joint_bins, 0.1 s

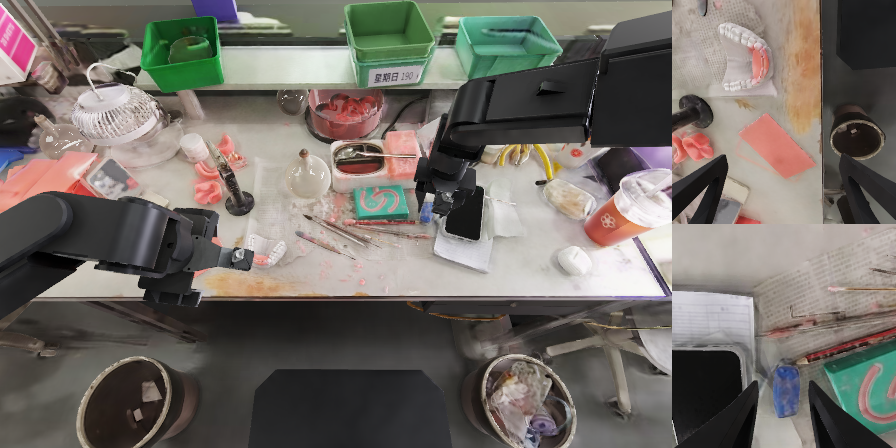R joints -77 24 113 -76 34 56 -39, 542 -152 41, -24 8 -97, 32 95 0, 39. L joints 23 -54 -44 120 36 -47 -81, 403 240 107, 25 0 -97, -96 12 -25, 85. Torso joints 36. Base. Camera 218 25 538, 51 2 -86, 1 -100 -2

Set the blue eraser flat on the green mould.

129 128 128 129 128 127 128 101 128 128 128 128 128 128 128 219 128 128 128 128
